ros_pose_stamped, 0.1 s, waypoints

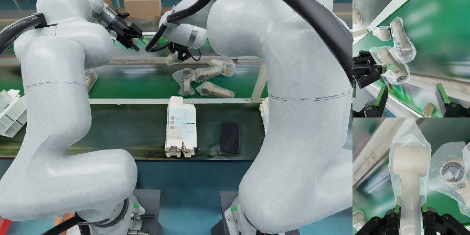R 712 53 127, 28 33 -90, -52 -74 -43, 28. L 731 218 183, -10 -71 -70, 29 65 -70, 76. Camera -110 5 717, 59 4 -80, 3 -100 -3
right_pose: {position: {x: 0.7124, y: 0.0532, z: 0.1275}, orientation: {x: -0.929, y: 0.297, z: -0.083, w: 0.207}}
right_gripper: {position: 0.0281}
left_pose: {position: {x: 0.7313, y: 0.2182, z: 0.1828}, orientation: {x: 0.154, y: 0.909, z: -0.388, w: 0.010}}
left_gripper: {position: 0.0756}

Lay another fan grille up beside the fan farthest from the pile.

right_pose: {position: {x: 0.6896, y: 0.0773, z: 0.1426}, orientation: {x: -0.923, y: 0.271, z: -0.097, w: 0.256}}
right_gripper: {position: 0.0003}
left_pose: {position: {x: 0.7316, y: 0.2187, z: 0.1863}, orientation: {x: 0.157, y: 0.910, z: -0.383, w: 0.011}}
left_gripper: {position: 0.0750}
